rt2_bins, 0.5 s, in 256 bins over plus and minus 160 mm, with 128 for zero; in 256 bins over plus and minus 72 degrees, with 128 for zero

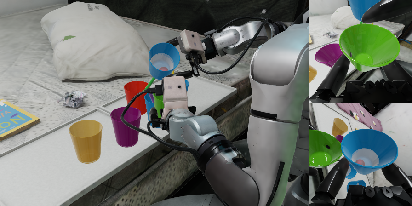R 343 20 200, 70 61 -38, 65 -32 69, 63. L 286 62 115, 76 -57 -31, -60 -80 0, 63. Camera -181 583 513, 61 -63 -48, -71 -70 0

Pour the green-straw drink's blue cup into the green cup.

0 131 133 131 104 108 144 103 128 128 128 128 128 128 102
